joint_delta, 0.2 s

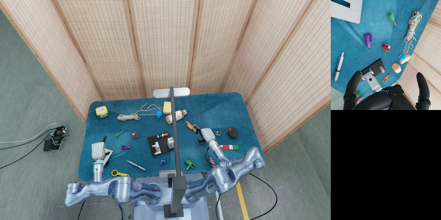R joints 26 -77 8 -100 -70 64 -13, 392 -219 131, 10 79 -60, 95 10 30, 36, tips -33 97 115, -52 123 135, -52 87 95, -55 85 65, -70 83 53. L joints -2 -72 -6 -93 85 93 12, 331 411 207, 54 -49 -69, 81 8 58, 96, tips 30 78 138, 42 160 139, 38 76 82, 48 74 63, 62 70 51. Camera -181 36 1406, 54 -2 -84, -6 -100 -1

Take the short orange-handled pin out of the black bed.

R532483512512539472492498
